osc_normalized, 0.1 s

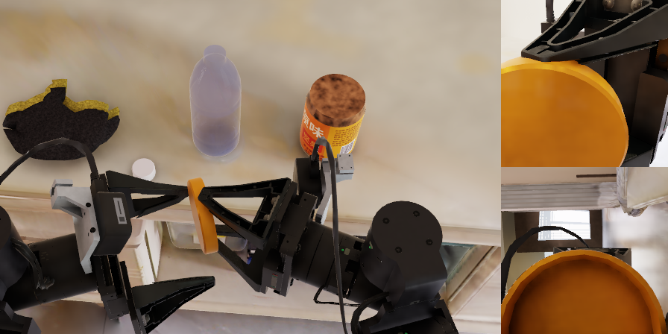R 303 -5 171, 39 92 -2, -3 -1 -100, 73. L 285 23 163, 27 -96 -2, -96 -28 5, 98. Camera 13 -14 751, 51 -4 -86, -1 -100 4

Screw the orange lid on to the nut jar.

[0.000, 0.002, -0.001, 0.000, 0.000, 0.000, -0.36, 0.000, 0.000, 0.000, 0.000, 0.000, 0.000, -1.00]
